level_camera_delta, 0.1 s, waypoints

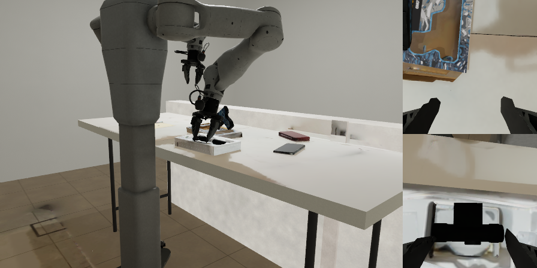R -1 242 1188, -25 93 -27, -74 0 67, 67. L -45 31 1591, -6 97 -25, -75 -21 -62, 57. Camera 282, 0 18 98, 100 0 0

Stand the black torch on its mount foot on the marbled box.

R499503498498500500501 L499500500500500500502
